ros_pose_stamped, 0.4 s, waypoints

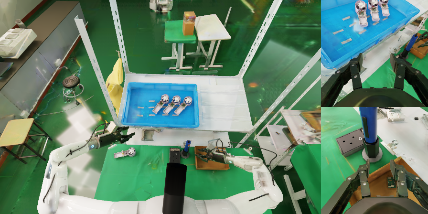R 463 -254 103, 46 65 -61, 81 -58 0, 44. L 493 228 386, 58 -68 -46, -74 -67 6, 59. Camera -78 49 1335, 63 -1 -78, -1 -100 1
right_pose: {position: {x: 0.4631, y: -0.2539, z: 0.1033}, orientation: {x: -0.798, y: -0.410, z: -0.393, w: 0.204}}
right_gripper: {position: 0.0444}
left_pose: {position: {x: 0.4929, y: 0.2284, z: 0.3856}, orientation: {x: 0.788, y: -0.332, z: 0.464, w: 0.233}}
left_gripper: {position: 0.0593}

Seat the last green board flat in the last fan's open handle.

right_pose: {position: {x: 0.4777, y: -0.2791, z: 0.0978}, orientation: {x: -0.839, y: -0.446, z: -0.277, w: 0.144}}
right_gripper: {position: 0.0446}
left_pose: {position: {x: 0.4778, y: 0.3229, z: 0.2527}, orientation: {x: 0.830, y: -0.322, z: 0.413, w: 0.193}}
left_gripper: {position: 0.0602}
